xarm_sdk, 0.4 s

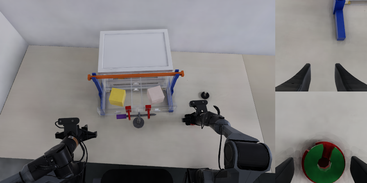R 282 -289 27, 30 5 -95, 13 -99 -1, 74. L 174 249 157, 60 3 -80, 7 -100 1, 30. Camera 10 -6 937, 41 2 -91, 5 -100 0
right.set_servo_cartesian([281.7, -289.3, 27.2, -179.3, -17.7, 7.4])
right.set_gripper_position(641)
left.set_servo_cartesian([174.3, 249.4, 157.1, 178.9, -36.8, 4.6])
left.set_gripper_position(263)

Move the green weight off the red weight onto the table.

right.set_servo_cartesian([283.1, -290.7, 24.1, -179.9, -18.2, 7.6])
right.set_gripper_position(166)
left.set_servo_cartesian([174.2, 249.4, 157.1, 178.9, -36.8, 4.6])
left.set_gripper_position(273)
